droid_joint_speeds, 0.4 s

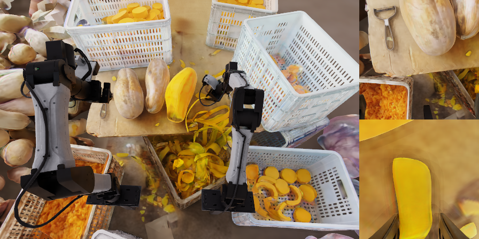R joints -2 139 110 -46 -31 -62, 522 -166 387, 24 51 -83, 90 -44 -1, 37. L joints 13 78 97 -84 7 12, 276 274 672, 44 -2 -90, -1 -100 1, 98. Camera -126 -32 1214, 51 1 -86, 5 -100 1

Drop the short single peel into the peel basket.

[0.00, -0.01, -0.01, 0.00, 0.01, 0.00, 0.77, 0.00, 0.00, 0.00, 0.00, 0.00, 0.00, 0.00]
